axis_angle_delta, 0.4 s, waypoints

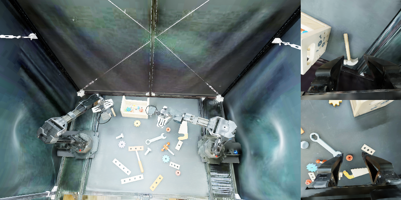R 170 -87 122, 8 15 -98, 94 -34 2, 51. L 253 323 101, 9 -6 -99, -44 89 -9, 52. Camera -213 -5 1246, 44 0 -90, 3 -100 2

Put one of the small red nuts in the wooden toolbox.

right position: -3.4 -5.0 -4.2; rotation: -0.72 0.43 -0.55 7.5; gripper: 5.1
left position: 0.0 0.0 -0.2; rotation: 0.56 0.82 0.12 0.7
